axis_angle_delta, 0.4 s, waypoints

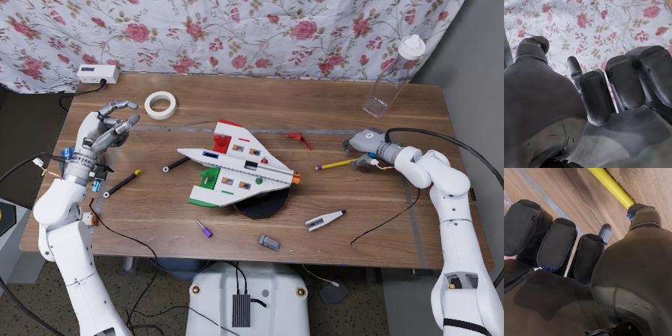R 627 -330 52, 6 2 -100, -97 -24 -6, 29, tips -39 -148 233, -36 -185 234, -13 -144 135, 8 -147 132, 28 -154 129. L 574 289 349, 35 -94 3, 91 34 -25, 30, tips -60 146 225, -60 185 225, -25 147 126, -5 154 128, 13 161 121. Camera 149 4 947, 43 0 -90, 2 -100 1

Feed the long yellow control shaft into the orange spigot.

right position: 0.2 0.7 -4.3; rotation: -0.58 -0.10 0.81 0.8; gripper: 3.2; thumb: 0.0 0.0 0.0; index: 0.0 0.0 0.0; ring: 0.0 0.0 0.0
left position: 0.0 0.0 0.0; rotation: 0.92 -0.19 -0.33 0.1; gripper: 3.3; thumb: 0.0 0.1 0.0; index: 0.0 0.0 0.0
